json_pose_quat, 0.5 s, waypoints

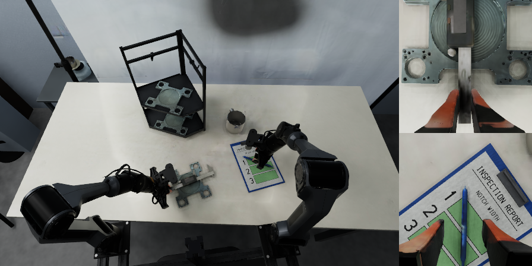R 312 -252 56, 8 26 -96, 93 -37 -2, 49. L 177 109 19, 15 -34 -93, -92 -38 -1, 14. Camera -102 -38 920, 52 2 -86, 2 -100 -2
{"right": {"position": [0.312, -0.252, 0.056], "rotation": [0.084, -0.821, -0.554, -0.107], "gripper": 0.049}, "left": {"position": [0.177, 0.109, 0.019], "rotation": [0.100, 0.817, -0.546, 0.158], "gripper": 0.014}}

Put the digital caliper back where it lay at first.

{"right": {"gripper": 0.050}, "left": {"position": [0.176, 0.111, 0.017], "rotation": [0.096, 0.817, -0.548, 0.153], "gripper": 0.050}}
